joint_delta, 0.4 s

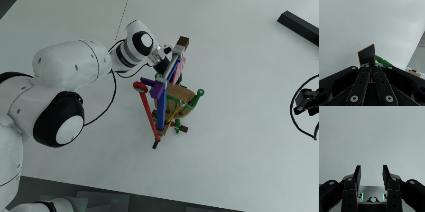R joints 29 -31 -21 -129 -12 101 11, 408 -383 310, -1 0 -100, 5 -100 0, 39. L joints -25 46 -1 -75 -51 107 26, 594 -33 64, -36 -67 -65, -28 -59 76, 1. Camera 140 8 756, 45 5 -89, 14 -99 1

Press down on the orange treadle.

R500500500500500500500501 L503552493543496514519499
